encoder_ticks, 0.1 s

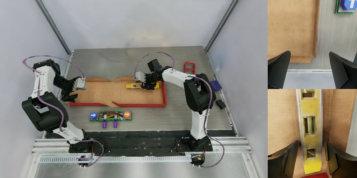R joints 28 116 81 -28 -19 -60, 398 -64 26, 21 48 -85, 97 -3 23, 52. L joints 22 95 83 -87 22 114, 270 378 135, 0 -41 -91, -100 -1 1, 80. Camera -112 24 853, 50 1 -87, -1 -100 -2
2361,3373,2965,1733,1832,1368,52,2295,3134,2993,1063,2303,3342,80

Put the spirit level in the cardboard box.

2357,3335,3036,1619,1830,1365,50,2295,3134,2993,1063,2303,3342,80
